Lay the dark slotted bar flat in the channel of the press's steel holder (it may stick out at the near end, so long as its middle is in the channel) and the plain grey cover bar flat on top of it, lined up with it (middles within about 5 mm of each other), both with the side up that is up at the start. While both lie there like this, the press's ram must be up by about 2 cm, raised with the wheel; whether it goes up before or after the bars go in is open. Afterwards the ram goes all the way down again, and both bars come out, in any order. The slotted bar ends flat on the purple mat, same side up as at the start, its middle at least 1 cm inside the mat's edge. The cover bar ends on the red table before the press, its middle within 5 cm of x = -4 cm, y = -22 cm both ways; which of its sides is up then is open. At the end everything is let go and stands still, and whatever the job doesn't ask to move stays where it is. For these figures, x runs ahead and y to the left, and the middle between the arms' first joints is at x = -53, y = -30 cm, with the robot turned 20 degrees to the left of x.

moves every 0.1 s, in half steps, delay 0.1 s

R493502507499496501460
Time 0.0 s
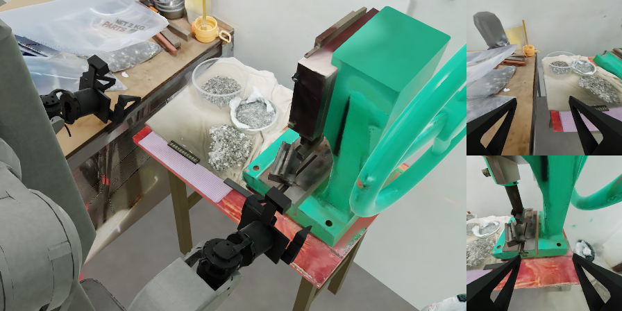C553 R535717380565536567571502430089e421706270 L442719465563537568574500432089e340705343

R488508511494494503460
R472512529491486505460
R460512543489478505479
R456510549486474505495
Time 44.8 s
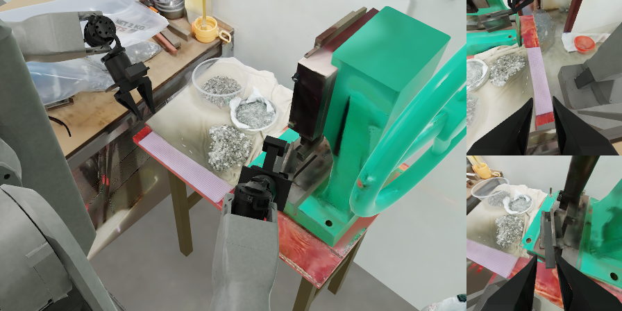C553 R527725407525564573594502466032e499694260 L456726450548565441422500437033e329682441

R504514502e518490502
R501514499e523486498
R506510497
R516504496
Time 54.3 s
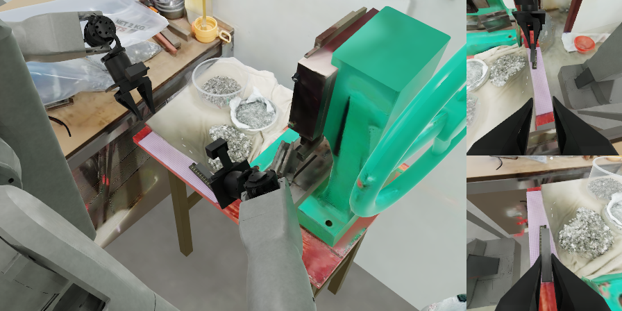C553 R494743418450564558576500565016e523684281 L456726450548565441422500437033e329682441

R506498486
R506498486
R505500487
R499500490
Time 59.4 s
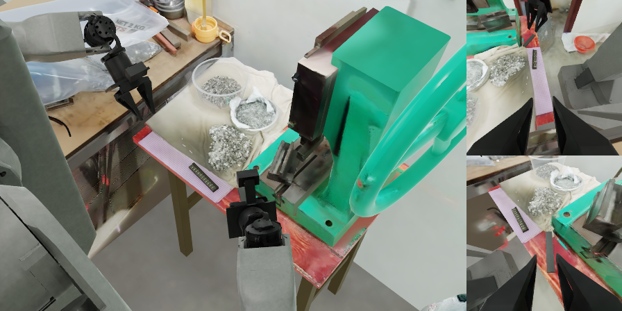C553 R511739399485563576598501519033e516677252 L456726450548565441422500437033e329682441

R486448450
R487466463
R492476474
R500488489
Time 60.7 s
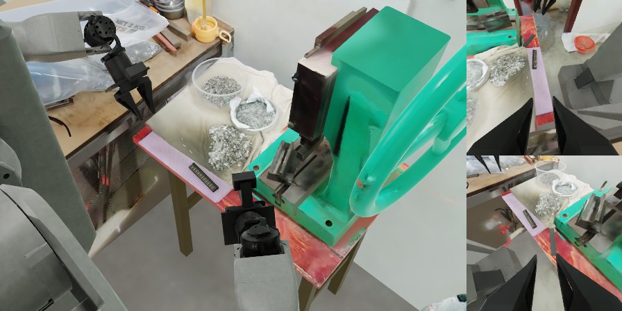C553 R510728390486564576598500519033e518666243 L456726450548565441422500437033e329682441

hold
hold
hold
hold
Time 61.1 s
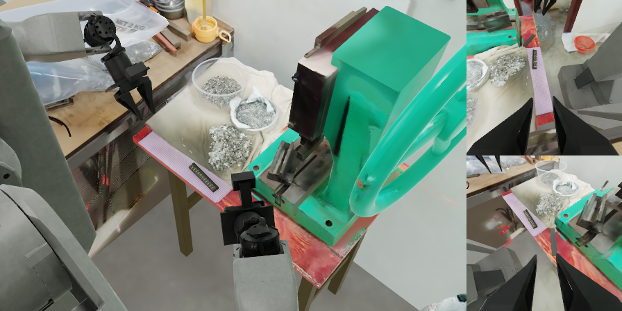C553 R509729390485564576598500519033e518667243 L456726450548565441422500437033e329682441

hold
hold
hold
hold
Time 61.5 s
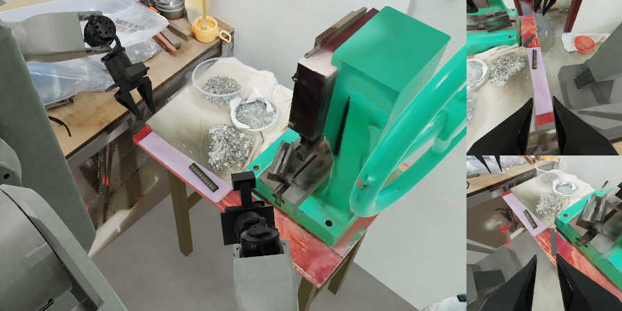C553 R509729390485564576598500519033e518667243 L456726450548565441422500437033e329682441

hold
hold
hold
hold
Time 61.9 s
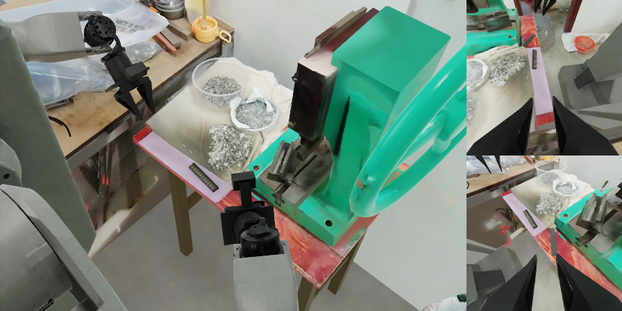C553 R509729390485564576598500519033e518667243 L456726450548565441422500437033e329682441

done
